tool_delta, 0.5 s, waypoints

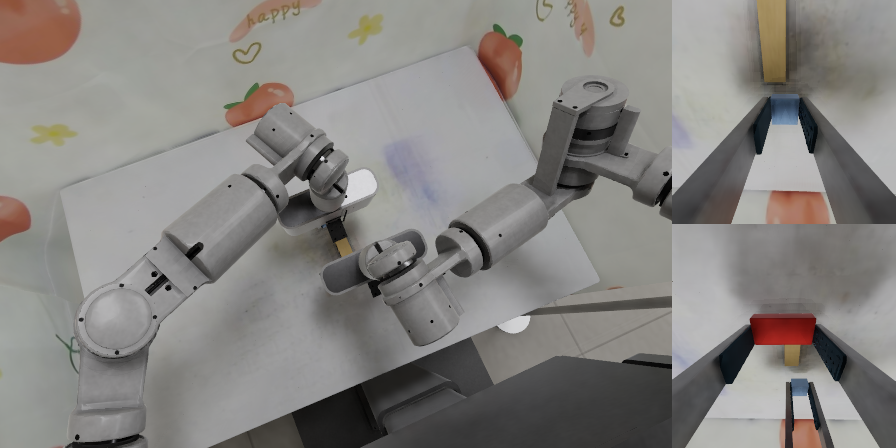R 47 781 116, -5 99 14, -92 1 -39, 58. L -18 784 203, -3 100 7, -92 0 -40, 26. Camera 833, 0 97 24, 100 0 0

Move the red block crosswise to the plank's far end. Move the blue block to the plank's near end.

R502500501500501500491 L465611490485503502488
